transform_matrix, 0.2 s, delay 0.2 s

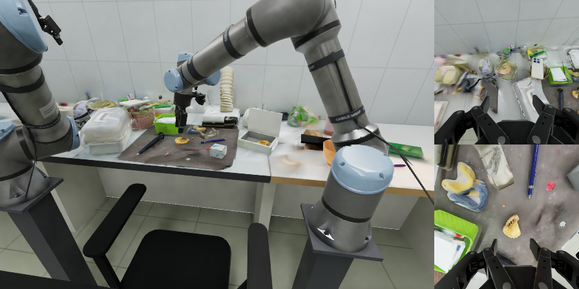R 401 72 72, -11 17 -98, -89 -46 2, 68. L 374 556 423, 50 2 -87, -2 -100 -3, 88. Camera -445 -232 484, 86 13 -49, 15 -99 0
right matrix: 0.450 -0.886 -0.110 0.401 -0.871 -0.463 0.167 0.072 -0.199 0.020 -0.980 0.072; gripper: 0.068
left matrix: 0.868 -0.018 0.496 0.374 -0.031 -0.999 0.017 0.556 0.495 -0.030 -0.868 0.423; gripper: 0.088

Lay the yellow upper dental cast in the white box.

right matrix: 0.566 -0.815 -0.126 0.401 -0.798 -0.579 0.166 0.076 -0.208 0.006 -0.978 0.048
